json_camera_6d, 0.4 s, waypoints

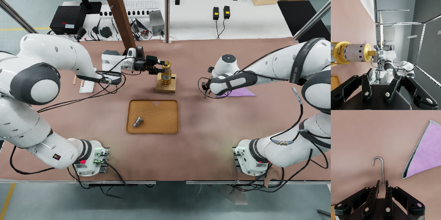R 322 -135 991, 1 38 93, 95 27 -12, 21. L -9 -254 777, 99 12 -6, -1 -36 -93, 68. Camera 935, -1 -35 -94
{"right": {"position": [0.322, -0.135, 0.991], "rotation": [0.299, -0.885, 0.358, 0.954, 0.274, -0.118], "gripper": 0.021}, "left": {"position": [-0.009, -0.254, 0.777], "rotation": [0.137, -0.926, 0.352, -0.009, -0.356, -0.934], "gripper": 0.068}}

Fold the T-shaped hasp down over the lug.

{"right": {"position": [0.321, -0.137, 0.994], "rotation": [0.286, -0.888, 0.360, 0.958, 0.261, -0.118], "gripper": 0.020}, "left": {"position": [-0.009, -0.254, 0.777], "rotation": [0.137, -0.926, 0.352, -0.012, -0.357, -0.934], "gripper": 0.068}}
